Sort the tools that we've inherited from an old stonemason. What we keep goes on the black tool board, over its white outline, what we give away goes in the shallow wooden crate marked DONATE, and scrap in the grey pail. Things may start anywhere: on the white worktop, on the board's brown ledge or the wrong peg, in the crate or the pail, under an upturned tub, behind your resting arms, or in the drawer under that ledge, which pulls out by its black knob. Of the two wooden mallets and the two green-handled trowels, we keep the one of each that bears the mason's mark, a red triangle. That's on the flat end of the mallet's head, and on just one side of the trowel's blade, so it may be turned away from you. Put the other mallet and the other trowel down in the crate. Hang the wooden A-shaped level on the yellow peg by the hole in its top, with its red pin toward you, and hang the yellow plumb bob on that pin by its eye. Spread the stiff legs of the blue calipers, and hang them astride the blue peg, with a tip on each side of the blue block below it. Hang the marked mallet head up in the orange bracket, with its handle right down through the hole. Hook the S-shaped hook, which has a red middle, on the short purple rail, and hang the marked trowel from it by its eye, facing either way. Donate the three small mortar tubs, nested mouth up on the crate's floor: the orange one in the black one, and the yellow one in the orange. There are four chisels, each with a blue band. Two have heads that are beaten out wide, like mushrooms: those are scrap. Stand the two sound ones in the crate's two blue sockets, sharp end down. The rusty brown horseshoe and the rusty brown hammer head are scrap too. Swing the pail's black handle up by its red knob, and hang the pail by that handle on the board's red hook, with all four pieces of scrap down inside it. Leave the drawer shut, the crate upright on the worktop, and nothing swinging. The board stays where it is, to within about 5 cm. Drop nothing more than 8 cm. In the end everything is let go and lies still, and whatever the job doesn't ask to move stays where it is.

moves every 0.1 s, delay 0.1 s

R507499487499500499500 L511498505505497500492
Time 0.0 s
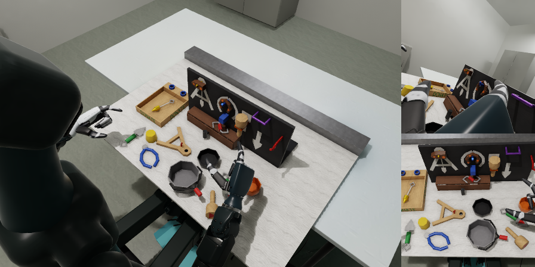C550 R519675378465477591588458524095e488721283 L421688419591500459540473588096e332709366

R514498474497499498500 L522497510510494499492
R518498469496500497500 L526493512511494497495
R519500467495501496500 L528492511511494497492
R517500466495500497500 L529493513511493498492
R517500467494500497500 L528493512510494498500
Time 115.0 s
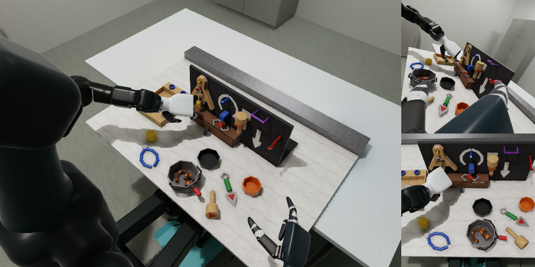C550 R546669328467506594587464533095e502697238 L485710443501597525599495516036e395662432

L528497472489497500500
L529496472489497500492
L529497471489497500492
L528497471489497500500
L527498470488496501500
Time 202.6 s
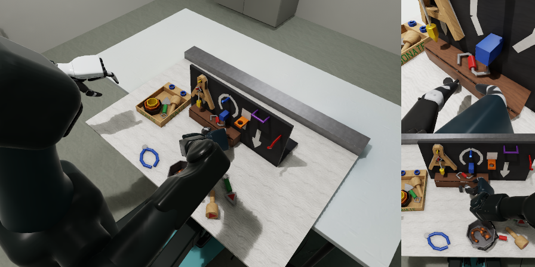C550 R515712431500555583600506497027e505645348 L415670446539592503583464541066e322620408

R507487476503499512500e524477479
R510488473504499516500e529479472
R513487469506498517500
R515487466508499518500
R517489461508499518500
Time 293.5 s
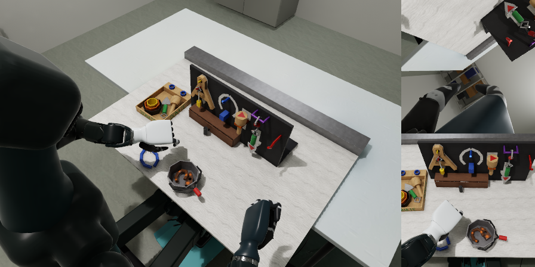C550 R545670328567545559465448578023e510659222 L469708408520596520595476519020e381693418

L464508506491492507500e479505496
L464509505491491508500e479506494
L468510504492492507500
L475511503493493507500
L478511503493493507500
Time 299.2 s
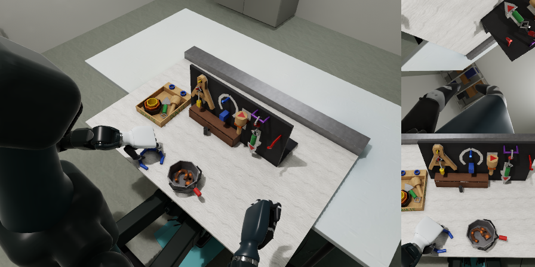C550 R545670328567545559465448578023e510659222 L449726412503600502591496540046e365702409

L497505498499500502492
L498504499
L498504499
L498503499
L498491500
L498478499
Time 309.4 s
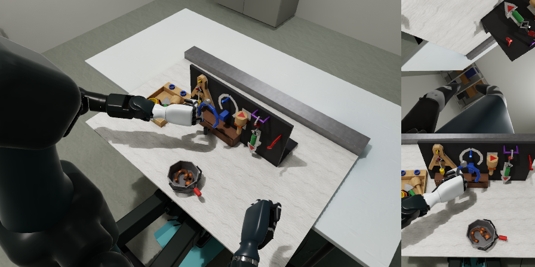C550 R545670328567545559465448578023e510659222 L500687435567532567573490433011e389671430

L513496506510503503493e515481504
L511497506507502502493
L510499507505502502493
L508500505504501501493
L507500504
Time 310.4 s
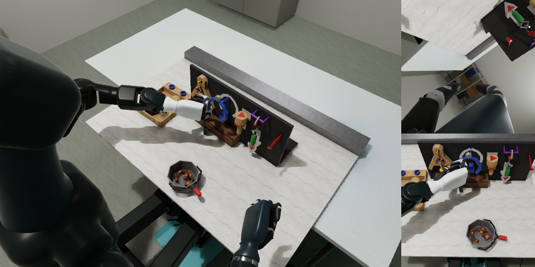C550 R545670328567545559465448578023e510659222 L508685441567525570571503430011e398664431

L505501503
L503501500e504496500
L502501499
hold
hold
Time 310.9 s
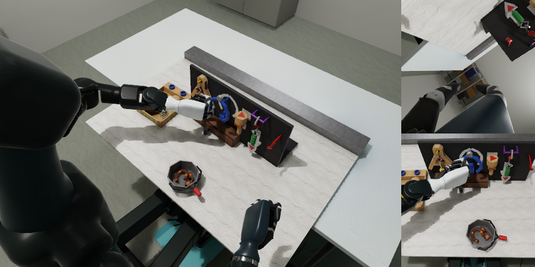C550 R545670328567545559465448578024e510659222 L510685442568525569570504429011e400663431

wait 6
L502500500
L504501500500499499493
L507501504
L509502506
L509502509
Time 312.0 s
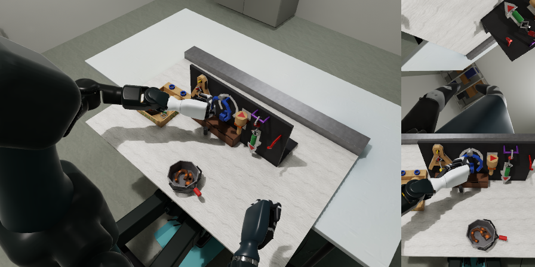C550 R545670328567545559465448578024e510659222 L511686443567524570572503430011e402663430

L510500509
L511500509
L510500508
L507500505
L504503502
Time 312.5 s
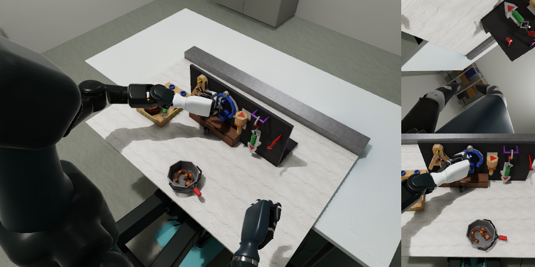C550 R545670328567545559465448578024e510659222 L516687448567524570572503430011e407663428

L502506500
L500509500
L499510499
L499512500
L499510499
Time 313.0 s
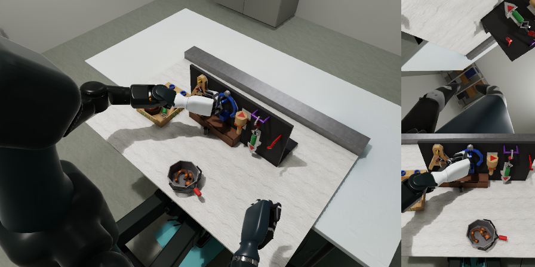C550 R545670328567545559465448578024e510659222 L517687449567523570572503430011e409664427

L499507499
L499504499
L499504499
L499504499
L499503499
L499503499
L499502499
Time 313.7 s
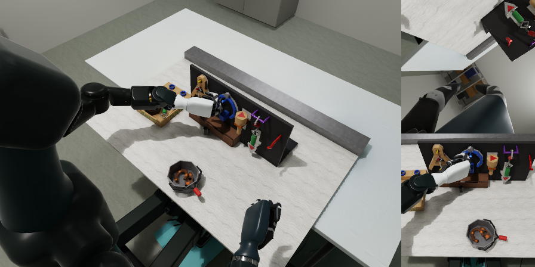C550 R545670328567545559465448578024e510659222 L517689449567524570572503430011e409665427

hold
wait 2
L500501501500500500535
L500501500500500500535
L500501499500500500523
L500499500500500500506
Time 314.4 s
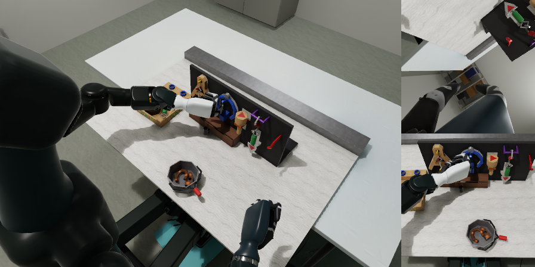C550 R545670328567545559465448578024e510659222 L517690449567524570571503430034e409665427

hold
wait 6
L492497492
L484494483
L479494479
L477496480499500500500
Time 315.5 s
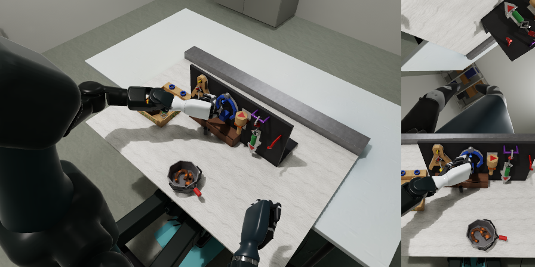C550 R545670328567545559465448578024e510659222 L514687444568523570571503430035e405665428

L483502485493495499500
L489507489488492498500
L494513492485489499500
L495516491484487500500
L497518489485486501496
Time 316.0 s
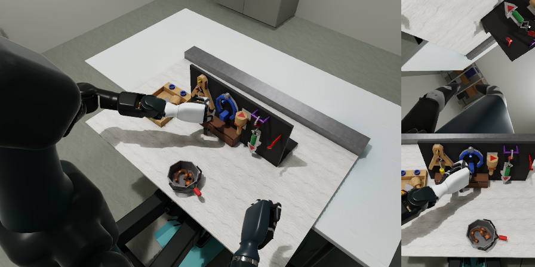C550 R545670328567545559465448578024e510659222 L507689440558533574580492441035e399668429

L498519489485487502500
L499520490486486503500e512506494
L499519491487485504500e515502494
L500518490490486506500
L502515490490487506500
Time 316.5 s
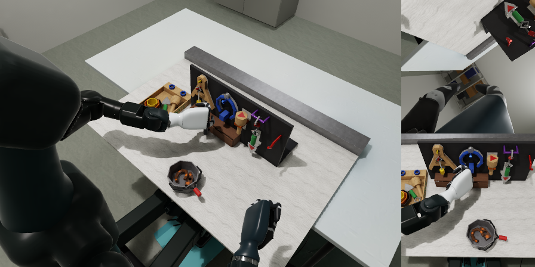C550 R545670328567545559465448578024e510659222 L505699438534554577594486468035e403673426

L501516491490486507500
L501516493491485508500e525496491
L501515494492486509500e526491492
L502509497495488507500
L503504498498493504500
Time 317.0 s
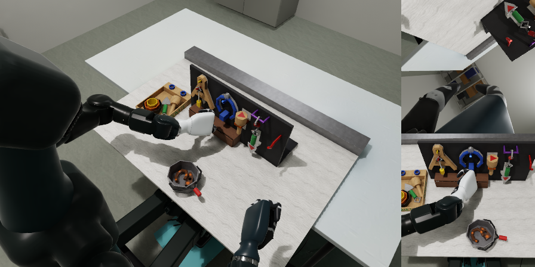C550 R545670328567545559465448578024e510659222 L504708435507569572600497494035e413674422

L502506499499497502500
L501507502e505493501
L500508503e503493502
L500506504500499501500
L500505505
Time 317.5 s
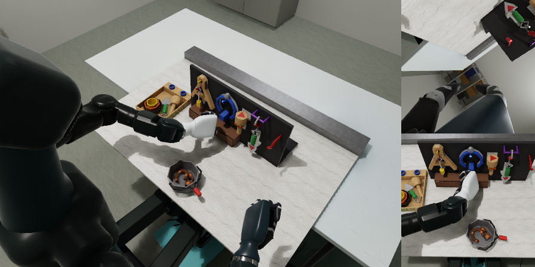C550 R545670328567545559465448578024e510659222 L505711434501570571600500499035e417673420

L500506504
L500505502
L500504500
hold
hold
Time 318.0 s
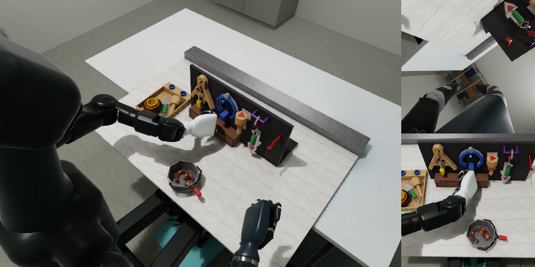C550 R545670328567545559465448578024e510659222 L504712436500570571600500500035e417673420

hold
L500507501
L500511503
L499513504
L499509502
L500507502
L500507502
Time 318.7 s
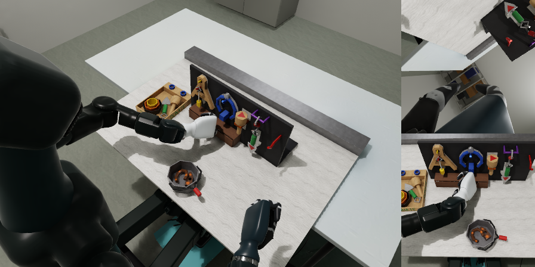C550 R545670328567545559465448578024e510659222 L505716438500570571600500500035e416674420

L500508502
L500507501
L500506501
L500505501
L500503501
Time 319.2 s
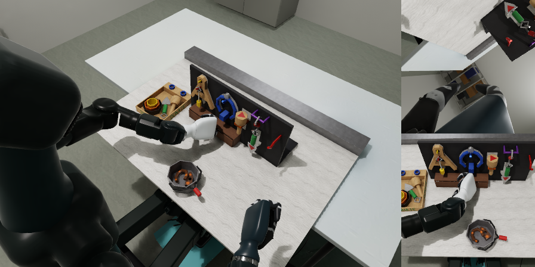C550 R545670328567545559465448578024e510659222 L505719438500570571600500500035e417676419

L500502500
L500501499500499500466
L500501499500500500466
L501500499500500500486e502496501
L501500499500500500486
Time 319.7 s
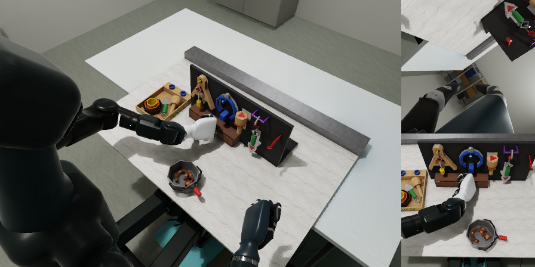C550 R545670328567545559465448578024e510659222 L504720439499570571600500501018e417676419

L501500500500500500485
hold
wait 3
L490501489
L480501479
L474501472
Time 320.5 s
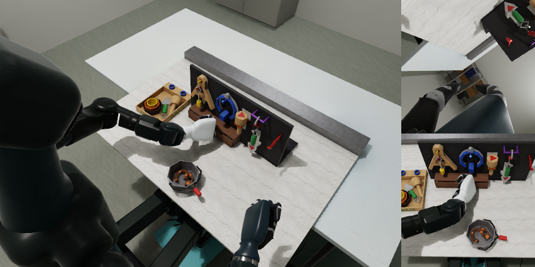C550 R545670328567545559465448578024e510659222 L502720437499570572600500501018e416676419

L474501473
L483501482
L486501484
L485501485
L485501483
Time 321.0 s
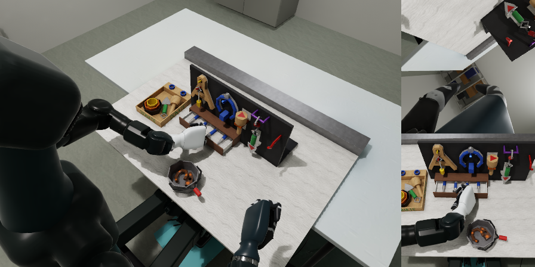C550 R545670328567545559465448578024e510659222 L493720427499570572600500501018e410678421

L488501487
L490501489
L491501490
L492501491
L493501492
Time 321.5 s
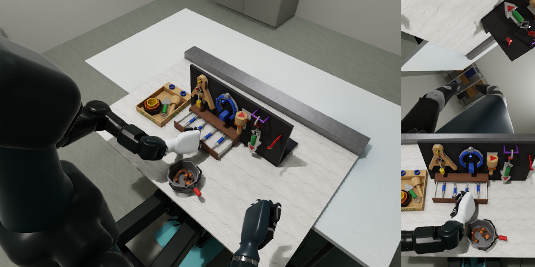C550 R545670328567545559465448578024e510659222 L489720423499570572600500501018e408680421

L494501493
L494501493
L494501493
L496501495499500500519
L498501497499500500519
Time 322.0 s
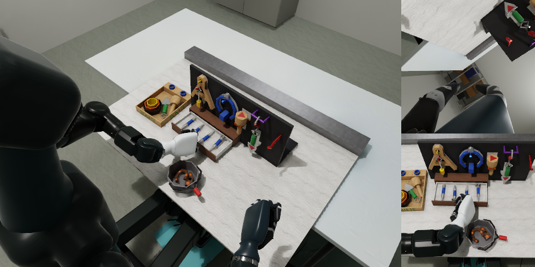C550 R545670328567545559465448578024e510659222 L486720420499570572600500501018e407681421

L498501498499500500515
L498501499500500501505
hold
hold
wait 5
R494504512503497504500 L500492497
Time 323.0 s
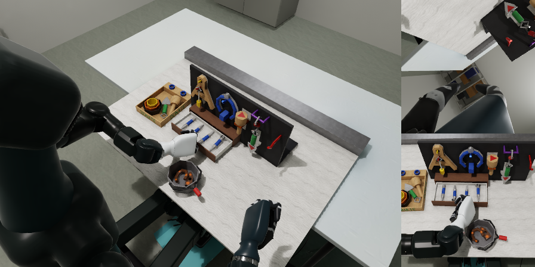C550 R545670328567545559465448578024e511660223 L486720419499570571600500501027e407681421

R487509525505494507500 L500485494
R485508531507492508500 L502480493
R485504534508492508500 L503478494
R485504536507492508500 L503478494
R483505538506492508500 L503478493
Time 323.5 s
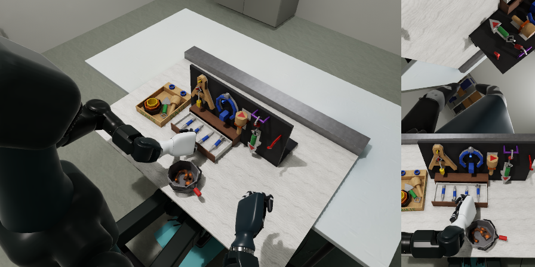C550 R539676338555549568465440572024e514669230 L485715417498571571600502502027e408679422

R490500526505495505500 L503484495
R490500526503495504506 L500486498497501497500
R487506530501494505506 L494487501493501496500
R484508536501492506500 L491483504492500494500e483486513
R489502526502495504500 L494488506495499496500e488488510
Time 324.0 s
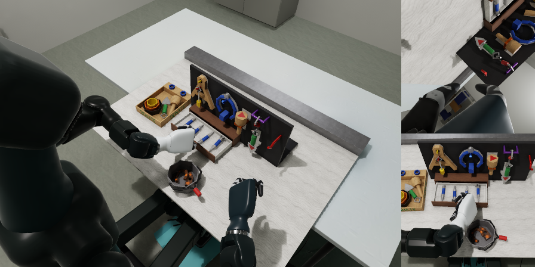C550 R533680351543552574464435567024e518680241 L483708415501575566600499500027e407676423

R490501527501495504505 L490486508494500496500
R487506531499494504505 L484484509491500494500
R484509536499493504505 L479479513490498492500
R488502526501496503500 L484488511493498495500
R488502526499496502505e510499526 L481488512494498496500
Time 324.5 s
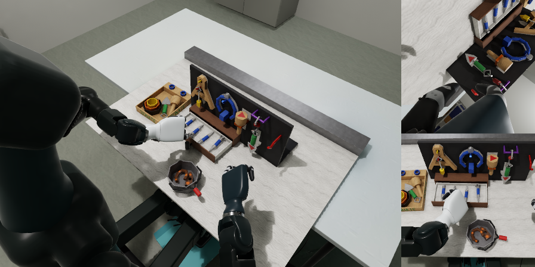C550 R527684364532555577463433564026e522686255 L477701418507583556600491501027e396670429

R486507530497495502505e513496531 L475486513492498495500
R485506536497494502500 L469481518491497493500
R491499527499496501500 L477487514494497495500
R488501527498496501505 L477488514496497496500e466499501
R486506530496495501505 L474486512495498495500e461499499
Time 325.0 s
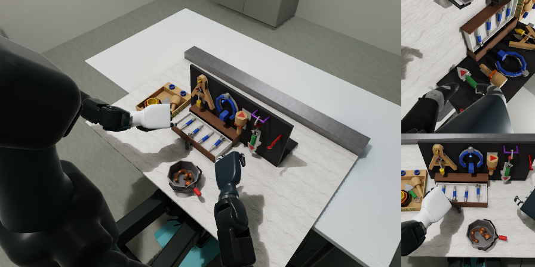C550 R522688376525560576460435565028e525686267 L467695423512588546599484505027e380666432

R482509536495494501505e510492540 L468483517495497494500
R487502527497496500500e510488528 L476490514497497496500
R489499527497496498505 L476490514498497497500
R488501531496496498505 L473487513497497497500
R482507536494495498505 L467483518498496496500e456488492
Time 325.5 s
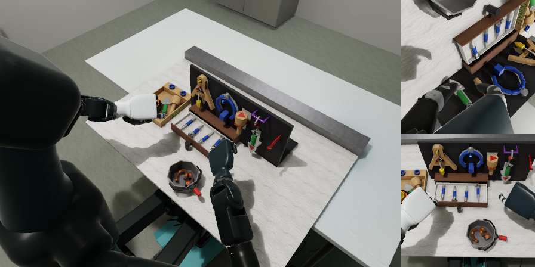C550 R517692388520566572456441567030e528684281 L455690427517591539597478509027e364663432

R485502527496496499500e505487531 L477488514499497497500e469496493
R485502527496497498505e505483533 L477490512499497498500
R487503531495497495505 L473488512498497498500
R485503537494497494505 L467484517499495497500
R485500527496496497500 L476488514501496498500
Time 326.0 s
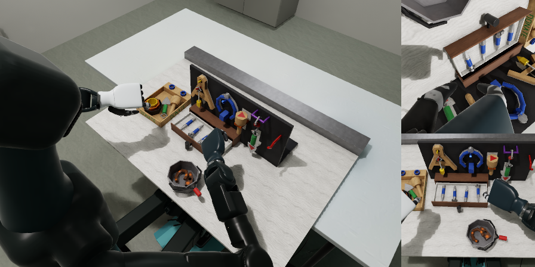C550 R511698401520573565451450571032e529680297 L444683433520591536595473515027e349657428

R483501527495497496500e498482535 L476489512501496500500
R483506531493497493500e495478541 L473487512500496500500e472482487
R483506537492497491500 L468482517501495499500e467476482
R485498528496497495500 L477489512501496500500
R483500527496498494500 L475491513501495502500
